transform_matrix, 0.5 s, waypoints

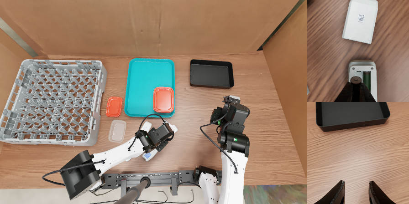R 286 -341 234, 68 -22 -70, -29 -96 2, 21. L 197 -67 74, 23 -27 -94, -74 -67 1, 9. Camera 54 -33 945, 37 0 -93, -4 -100 -1
right matrix: 0.674 -0.291 0.679 0.286 -0.191 -0.957 -0.219 -0.341 0.713 0.018 -0.701 0.234; gripper: 0.021
left matrix: 0.630 -0.742 0.229 0.197 -0.691 -0.670 -0.270 -0.067 0.354 0.012 -0.935 0.074; gripper: 0.009

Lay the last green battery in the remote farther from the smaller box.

right matrix: 0.674 -0.293 0.678 0.286 -0.193 -0.956 -0.221 -0.341 0.713 0.018 -0.701 0.234; gripper: 0.022
left matrix: 0.630 -0.737 0.245 0.195 -0.689 -0.676 -0.262 -0.068 0.358 -0.004 -0.934 0.068; gripper: 0.000
